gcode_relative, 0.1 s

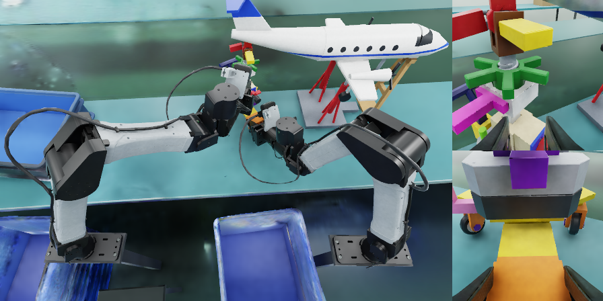R 411 -94 60, 83 48 -27, 50 -87 0, 50. L 416 -46 223, 92 -36 -13, -36 -93 2, 27. Camera -85 -3 714, 49 1 -87, 1 -100 -1

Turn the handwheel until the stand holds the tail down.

T1 G91 G1 X0.0 Y0.0 Z0.0 A0.0 B0.0 C0.0 S37.7
T2 G91 G1 X7.6 Y10.9 Z-0.1 A0.1 B0.1 C-3.9 S27.8
